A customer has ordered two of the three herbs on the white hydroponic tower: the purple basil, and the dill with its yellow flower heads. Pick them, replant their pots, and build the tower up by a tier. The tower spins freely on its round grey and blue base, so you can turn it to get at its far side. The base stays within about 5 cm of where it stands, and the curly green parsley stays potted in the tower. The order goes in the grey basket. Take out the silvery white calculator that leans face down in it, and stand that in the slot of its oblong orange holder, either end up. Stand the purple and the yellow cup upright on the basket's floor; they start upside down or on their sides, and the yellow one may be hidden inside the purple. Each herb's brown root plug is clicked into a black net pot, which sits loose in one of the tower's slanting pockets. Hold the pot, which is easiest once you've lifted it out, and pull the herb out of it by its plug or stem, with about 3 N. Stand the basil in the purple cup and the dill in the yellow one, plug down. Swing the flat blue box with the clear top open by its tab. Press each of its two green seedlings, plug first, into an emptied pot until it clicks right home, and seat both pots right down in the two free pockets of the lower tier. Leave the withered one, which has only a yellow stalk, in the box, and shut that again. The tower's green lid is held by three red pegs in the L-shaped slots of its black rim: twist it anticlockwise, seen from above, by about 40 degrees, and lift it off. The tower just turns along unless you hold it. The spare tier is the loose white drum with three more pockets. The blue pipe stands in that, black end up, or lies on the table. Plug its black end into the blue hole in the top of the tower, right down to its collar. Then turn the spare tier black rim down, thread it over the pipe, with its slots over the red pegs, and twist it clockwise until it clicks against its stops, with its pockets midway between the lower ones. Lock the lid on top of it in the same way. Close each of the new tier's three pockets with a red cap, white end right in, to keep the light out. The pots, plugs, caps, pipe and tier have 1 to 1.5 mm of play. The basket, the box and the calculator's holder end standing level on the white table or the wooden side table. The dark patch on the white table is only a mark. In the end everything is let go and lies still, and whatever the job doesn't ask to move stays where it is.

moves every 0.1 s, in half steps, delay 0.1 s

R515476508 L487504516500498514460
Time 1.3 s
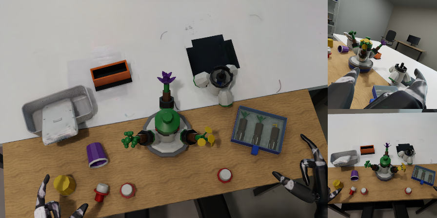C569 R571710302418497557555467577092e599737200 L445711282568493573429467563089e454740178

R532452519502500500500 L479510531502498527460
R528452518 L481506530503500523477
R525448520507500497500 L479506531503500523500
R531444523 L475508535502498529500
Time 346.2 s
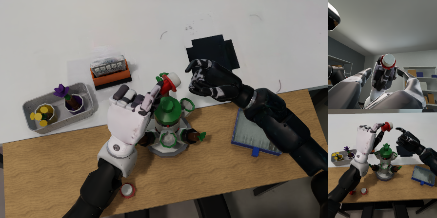C569 R518671332434437459450495587044e598707282 L497662327560486578498401483021e443724254

R583532488500526484500 L495506503491500505490
R583532486501524482500 L491510505482502510490
R583532484501524482500 L485508504480504511490
R583530484500526484500e576504434 L483508506480504513490
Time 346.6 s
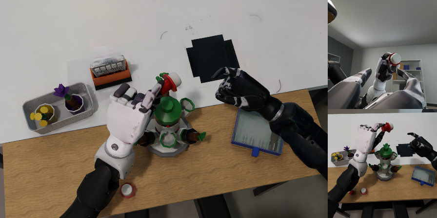C569 R532675330423444470464499593044e613708273 L497663328563496578503400493021e440723253

R582532482498526484500e571502430 L483508506478504513490
R580536481496524483500 L481506505478502513490
R578540481497524481500 L481504503480502511490
R582534482499526482500 L483502506482504512490e474484498
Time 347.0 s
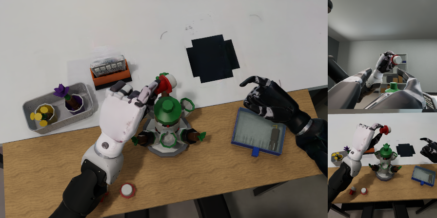C569 R546679327414451483480501598044e625707261 L494667329565515575511401510021e433720252

R580532481499524482500 L483504506482504513490
R580534481499524482500 L483502506480504511490
R580534481499526482500e546488424 L483502504480504511490
R578532479499524482500e538492423 L483500506480504513490
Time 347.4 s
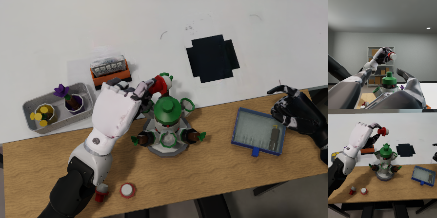C569 R562682323408461498499499600044e636703248 L492670330566534567520406527021e428716253

R576540479494524483500 L483500506482504513490
R576544479492524483500 L483500508482502513490e478474509
R576538479496524483500 L483502508480502511490e483476508
R549526485498516488500e514498449 L483504508476504513490
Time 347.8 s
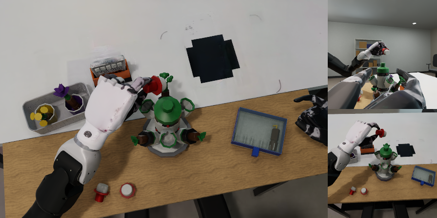C569 R576687320406469513514499599044e641701237 L489673331565549558529414541021e422710254

R520520491495506493500e500514472 L478506509471506516490
R501512496 L476506513471504518490
R496510497 L476508515471504520490
R498504498 L478510513471506520490
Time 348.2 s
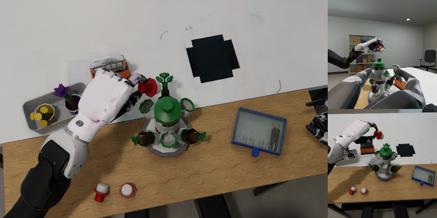C569 R577688320406471515516501599044e641702233 L486677333560568542541429557021e418701257

R498504498 L478512513471506520490
R498504498e494512497 L478514513471506518490e493452523
Re492514497 L480518515469506518490e498454524
L482522515469506518490
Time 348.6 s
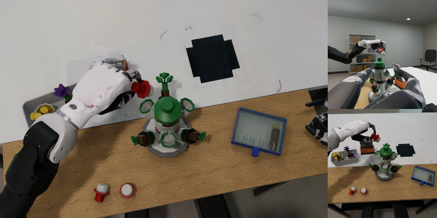C569 R578688320406471515516500599044e641702233 L482682334554581524550446568021e416694260

R496504499 L480526515469506518490
L482534512473506516490
L486536510478504515490
L491534507482504512490
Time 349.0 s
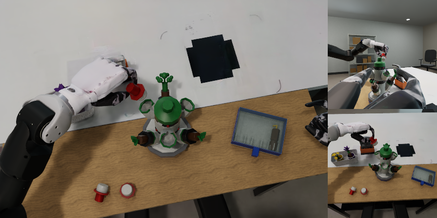C569 R577689320406471515516501599044e641703233 L478690336544590504558468575021e417688264

L499526504489502506490
L506522501493502503490
L508520497495502503490
L507520497496502501490
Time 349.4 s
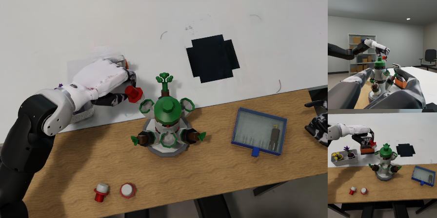C569 R577689320405471515516501599044e641703233 L478694336542591499560473576021e418687265

L506518499496502501490
L506518499
L506518499495502503490
L504518499
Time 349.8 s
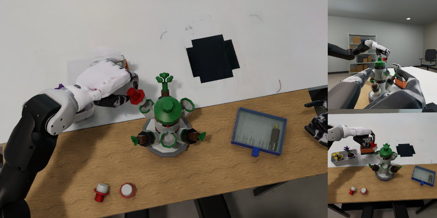C569 R577689320405471515515501599045e641703233 L479697336541591497560476576021e418687265

L504510499
L502504498
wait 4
L504510499496502501490
L508516497494504501490
